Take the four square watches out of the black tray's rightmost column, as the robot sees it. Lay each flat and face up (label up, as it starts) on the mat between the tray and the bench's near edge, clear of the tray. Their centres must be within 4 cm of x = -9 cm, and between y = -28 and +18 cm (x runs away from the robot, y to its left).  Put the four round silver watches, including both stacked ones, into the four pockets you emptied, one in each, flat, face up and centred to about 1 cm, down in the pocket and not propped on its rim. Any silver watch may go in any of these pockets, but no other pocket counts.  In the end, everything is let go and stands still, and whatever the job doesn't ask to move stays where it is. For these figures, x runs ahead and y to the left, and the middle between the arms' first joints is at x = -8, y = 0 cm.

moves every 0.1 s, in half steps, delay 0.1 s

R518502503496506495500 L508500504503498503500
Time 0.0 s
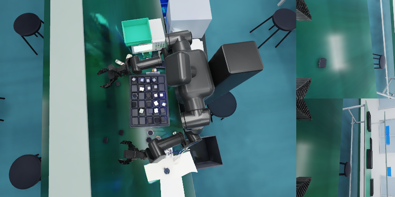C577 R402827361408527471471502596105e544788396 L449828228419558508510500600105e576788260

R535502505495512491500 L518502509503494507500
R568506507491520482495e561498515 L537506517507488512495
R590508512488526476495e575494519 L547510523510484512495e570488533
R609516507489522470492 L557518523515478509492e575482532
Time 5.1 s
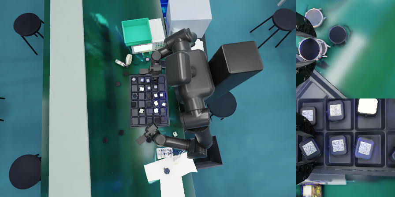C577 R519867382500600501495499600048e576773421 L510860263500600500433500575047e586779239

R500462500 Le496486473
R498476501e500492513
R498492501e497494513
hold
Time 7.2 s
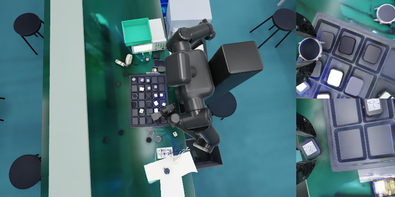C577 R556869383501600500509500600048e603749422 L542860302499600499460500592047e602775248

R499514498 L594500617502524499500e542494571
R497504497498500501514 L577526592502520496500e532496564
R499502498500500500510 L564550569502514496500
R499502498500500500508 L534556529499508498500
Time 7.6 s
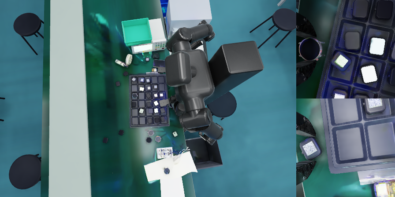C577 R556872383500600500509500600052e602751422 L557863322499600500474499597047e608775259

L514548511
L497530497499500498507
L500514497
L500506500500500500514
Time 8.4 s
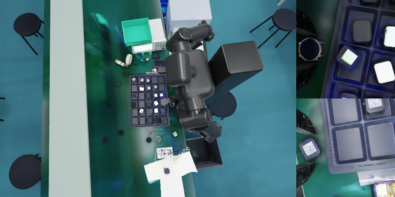C577 R556872383500600500509500600057e602751422 L560871325499600500476499597060e607776262

L504464499
L503458500
L503460500
L503478500
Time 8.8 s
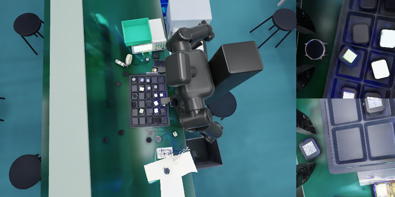C577 R556872383500600500509500600057e602751422 L560864325500600500476500597064e608775262

L503494500
L505500496
L503500497e509494505
L503500497e509494505
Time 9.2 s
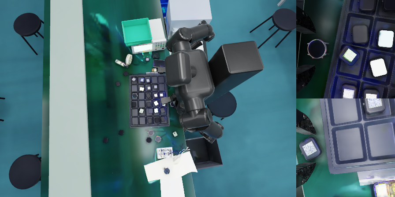C577 R556872383500600500509500600057e602751422 L560862325500600500476500597065e609775262

hold
hold
hold
R501470494 L488500476501490502500
R501440489501498502500 L479500452501480502500
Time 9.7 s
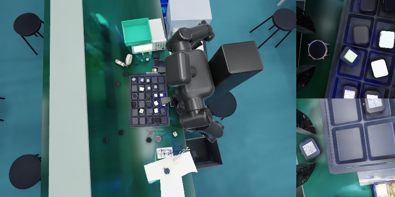C577 R556871382500600500509500600057e602751421 L560862325500600500475500597065e610774261

R505446442501486502507 L466502417497470500500
R509466400500476500507 L458502400499464498500
R507484363497472500506 L449502387498458501500e519478479
R505496360497470500500 L450502384498458501500e521480488
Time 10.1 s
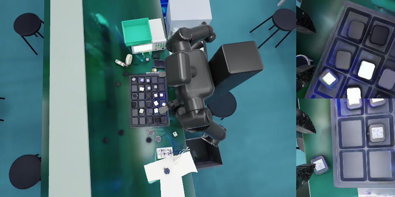C577 R558863370500600502498498600063e603753418 L552862309500600501455499589065e612771256

R505500354496470501500 L451502383497456500500
R505500360496470501500 L448500382497456500500
R509500364497472500500e459566433 L448500382497458500500
R505500375498474501500e455560431 L450502378497458500500
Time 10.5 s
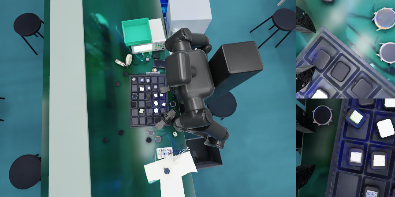C577 R560863342500600501477499597064e598766404 L542862287500600501430499571065e614769254

R501500428498484501500e467538465 L470502424497474500500e495502494
R499500454497490500500 L470502424496474501500
R500504484e480516498 L482502455500482500500e495504497
R501500492e481512508 L489502468498492501500e496502495
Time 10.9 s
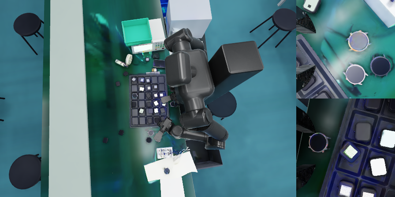C577 R560863328500600499467501594064e592774397 L535862271500600500417499555065e612770252

R500500484503494500500 L481502451500482500500
R500502484 L465502415499468498500
R500498487 L454502396497462500500
L464502424498472501500
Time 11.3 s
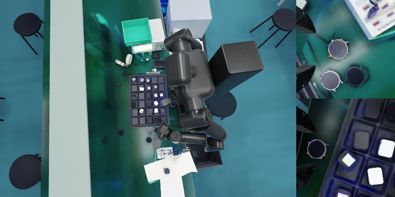C577 R560863325500600500464500593064e589776395 L530862259500600500409500542065e610771250

Re490504513 L476502445498482501500e482504478
Re490504513 L490500475500490500500e491500482
R499502506 L498500488
hold
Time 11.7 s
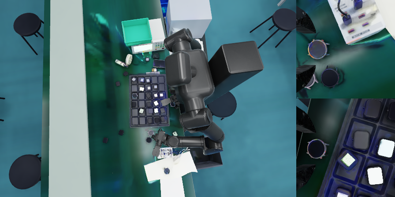C577 R560863325500600500464500593064e588776396 L526862250499600500405499531065e607772248

hold
hold
hold
hold
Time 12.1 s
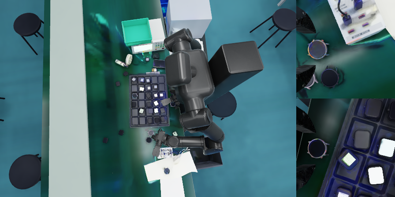C577 R560863325500600500464500593064e588776396 L526862250499600500405499531065e607772248

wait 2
R500516500500510500500 L500522500
R503532500500520500500 L500542500502498499500
R507540502500516500500 L500546503
R507540502500508500500 L498542501
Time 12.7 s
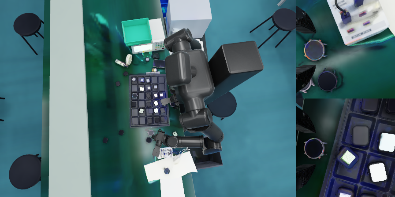C577 R560867325500600500472500596064e588776397 L526867250500600500404500530065e606773248

R503526500e480510511 L500526503
R502512499e479512512 L500512503
R498506501500500500490 L497504503500500500490
R500502500500500500490 L498504501500500500490
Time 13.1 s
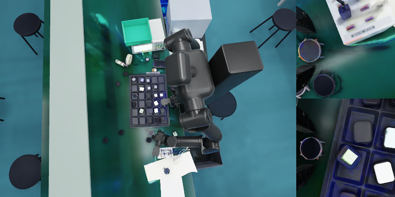C577 R561871325500600500474500597063e586777398 L526872250500600500404500529064e604774248

R498502501500500500478 L498502501500500500478e498496488
R498500501500500500482 L498500501500502500483e500496487
R500496500500500500488e486506511 L497494500498502501488
R500492500500500500493e484506513 L498490501498500501494
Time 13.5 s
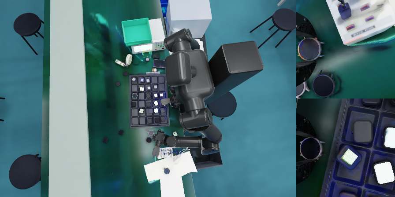C577 R561871325500600500475500597047e586778398 L526872250500600500404500529047e604774247

R497478500500498500493 L498472501500500500494
R499462498500500500493 L499458498500500500494
R500452497 L497448497500500503504
R502450499 L499444496
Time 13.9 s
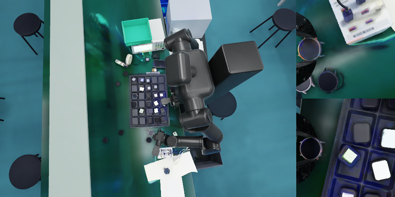C577 R561866325500600501474500597047e585778400 L526866251500600500404500529047e605773247

R500470497 L499464496e506486479
R499492498 L497488497e501492482
hold
L501500504
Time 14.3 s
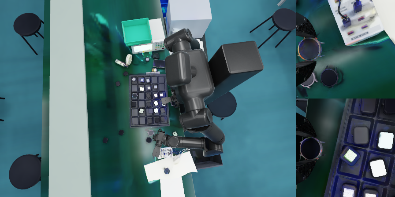C577 R561861325500600500474500597047e587777400 L526860250500600500404500529047e607771245

hold
hold
hold
hold
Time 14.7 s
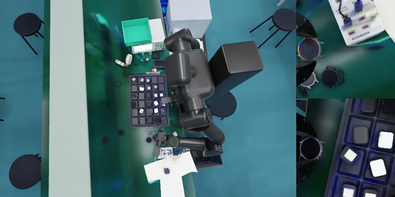C577 R561861325500600500474500597047e587776401 L526860250500600500404500529047e607771245

hold
R490498516500510500490 L508500519500508500500
R477496532500520500490 L516500536500514500500
R458496560500534500504 L530500566502524499500
R447494574500544500500 L537500583500532497500
R441496586501554502490 L546500604502538499500
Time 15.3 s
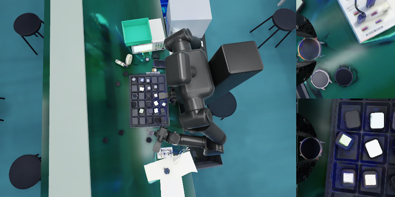C577 R555860333501600500492500600047e589773405 L530860259500600500409500541047e609769246

R441496586501558502490 L549500612500542500500e517490505
R444498587500560500504 L555500615502544499500e512494508
R444500584500562500500 L553498617502544499500
R447502581503564500490 L552498618502542499500
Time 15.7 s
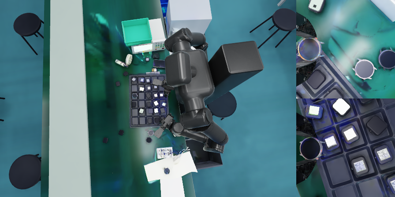C577 R543860349500600499534501594047e595767410 L539860280500600499424501566047e612768248

R448504576503568500490 L553498622504542499500
R451506570500570500504e512490493 L550498619503542500500
R453506569500572500500e505498496 L549500615502542499500
R453508569503570500490 L549502617502542499500e498518558
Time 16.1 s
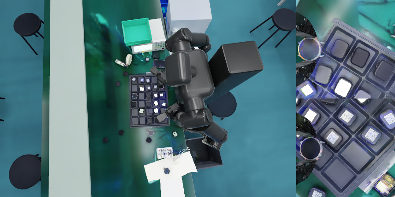C577 R533860364500600499575501566047e599764407 L550860303500600499447500585047e612770253

R455508565503570500490 L546502614500542500500e498518564
R458508560500566500504e494514477 L541526593502532499500
R458506557500564500500e484518490 L527552565502522499500
R467504545501544502500 L511558527499512498500
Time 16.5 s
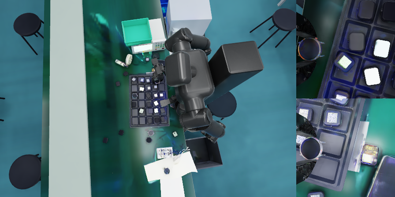C577 R524862376500600500597500523047e600766402 L558863323500600500470500595047e611774263

R476502527501530502490 L502546509
R487502513500516500490e484508521 L497528497498500501507
R494500502500506500504e480504542 L497514497
L500506500500500500514
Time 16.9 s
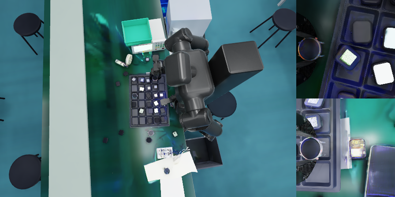C577 R520862382500600500600500503047e597768402 L559871326500600500473500596047e608776265

R499500496 L500502500500502500510
R499500498500498500490e482500535 L497496500500500500514
Re477500544 L497492500500500500508
R496500498498498501504 L499478498498500501507
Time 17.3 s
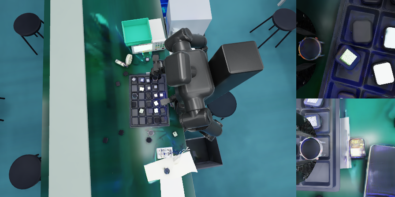C577 R520862382500600501600500504047e595768408 L559871326500600500473500596060e608776265

L502466499
L501460502
R501500502502500499490e477498539 L501458502
Re478500536 L501474502
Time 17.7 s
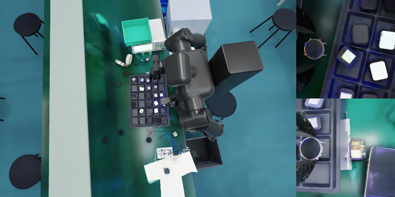C577 R520862382500600500600500504047e594768410 L559864325500600500473500596065e610775264

R500500497500498500504 L501492502
hold
hold
R500500503500500500490
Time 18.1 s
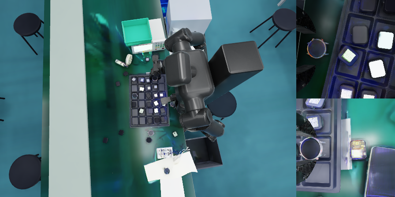C577 R520862381500600500600500505047e592768413 L559862326500600500473500596065e611774264

hold
R498500501500500500504
hold
hold
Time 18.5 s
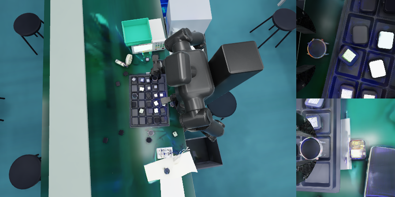C577 R520862382500600500600500504047e591768414 L559862326500600500473500596065e611774264

R500500500500500500490
hold
R499510498500500500504 L483500475500498500500
R497520500 L464500452502494499500
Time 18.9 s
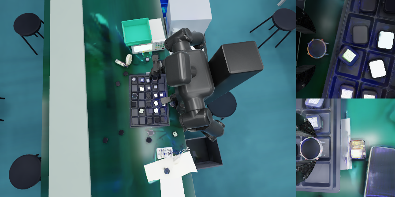C577 R520863382500600500600500504047e591768414 L559862325500600500473500596065e610774264

R497524500 L431502415498486501500
R499522498e485506510 L415500399497484503500
R500516497500500500507e486504514 L407500385497482503500
R501512502 L404500385497482503500e469512468
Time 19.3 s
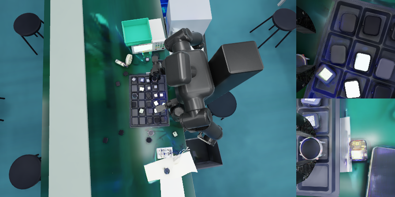C577 R519867381500600500600500504047e589769415 L548862310502600501465500594065e606776257

R500506500500498500514 L404500382497482503500e465512472
R501502502500500500507 L406500383498482504500
L407502379497482503500
L409502381497482503500
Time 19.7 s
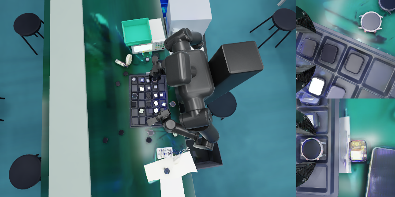C577 R519868382500600500600500505055e588770416 L530862288501600501454499589065e599778250

Re492500512 L414500387497482503500
Re490500513 L418500396498484501500
L439500421498488501500
L455500441497492500500
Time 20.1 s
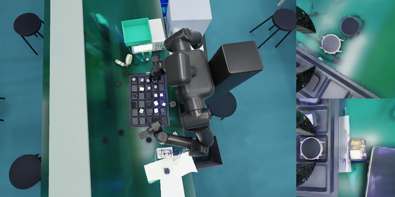C577 R520868382500600500600500505054e587769417 L515862268500600501445499583065e589779242

L480500475e481494477
L488500489e492494481
hold
hold
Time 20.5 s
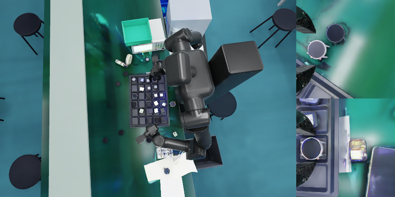C577 R520868382500600500600500504054e587769417 L511862262501600500443501582065e584779238

hold
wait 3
R494478499500492500505
R492458499500486500505
R473468499500460500506
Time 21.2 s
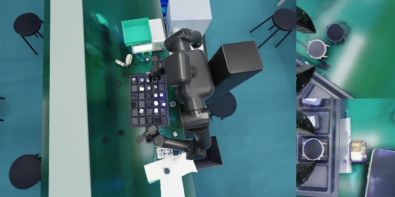C577 R519865381500600500600500508056e585769420 L511862263501600500443500582065e584779238

R460486499500436500500
R444496504501424502500
R444500504503420500500
R441500507504420502500
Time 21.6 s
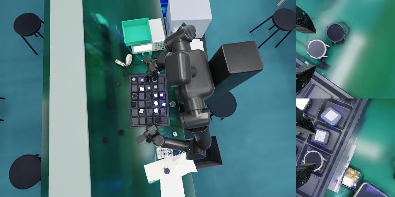C577 R511862380501600499586500551061e572767432 L511862263501600500443500582065e584779238

R440500505503420503500
R438502503501418502500
R437500505501418502500
R437500505503426503500
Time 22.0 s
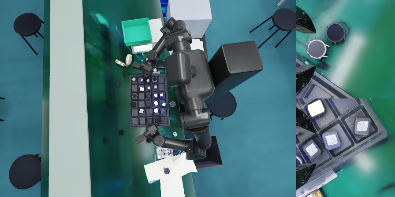C577 R501862380501600499542500591061e551764440 L511862263501600500443500582065e584779238

R443500505501432502500
R457500501501450502500
R464498506503466503500
R486500501500482500500
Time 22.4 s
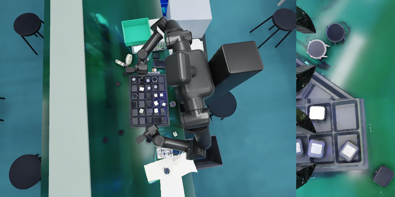C577 R492862380500600500500500600061e536763440 L511862263501600500443500582065e584779238

R491502502
R500502503
hold
hold
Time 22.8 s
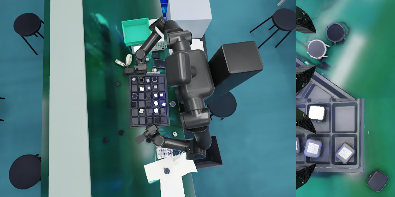C577 R490862380500600500495500600061e534763439 L511862263501600500443500582065e584779238

hold
R503512500500500500494
R504524499500500500494
R506528498500502500493
R504524499
R503516500
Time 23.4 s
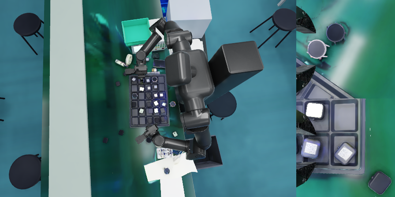C577 R491866380500600500495500600055e534764438 L511862263501600500443500582065e584779238

R502512499
R500506503500500500495
R499504508500500500495
R497506505
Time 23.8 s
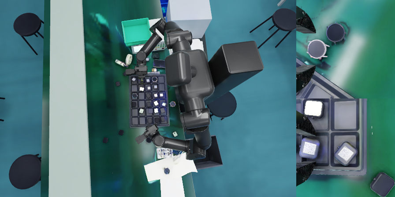C577 R491868380500600499496501600051e535765438 L511862263501600500443500582065e584779238

R498510501
R499508496
R500504497
R499502498500500500488
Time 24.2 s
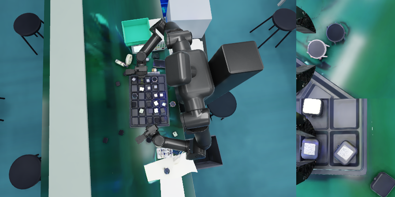C577 R491870381500600500496500600049e535766437 L511862263501600500443500582065e584779238

R500500500500500500488
R499500498500500500491
R499500498500500500494
R499500498500500500494
